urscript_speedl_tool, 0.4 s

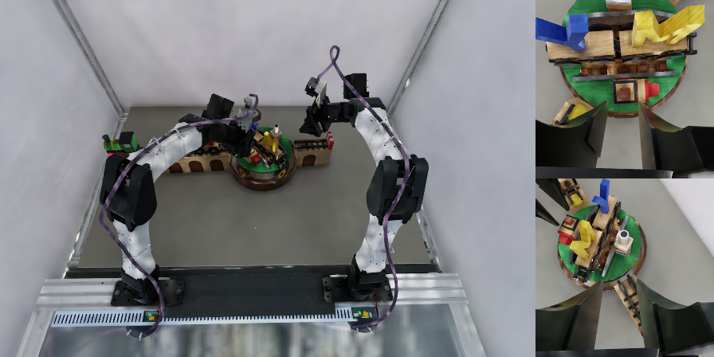R 130 678 650, -79 48 38, 43 -2 90, 43. L -67 754 605, 55 72 41, 63 -4 -78, 36. Camera 902, 1 84 54, 100 -2 0

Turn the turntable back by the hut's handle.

speedl(in_tool([-0.032, 0.026, 0.098, 0.11, -0.04, 0.00]), a=5) # right
rq_move(126) # right
speedl(in_tool([-0.032, -0.043, -0.267, -0.14, 0.37, 0.01]), a=5) # left
rq_move(87) # left
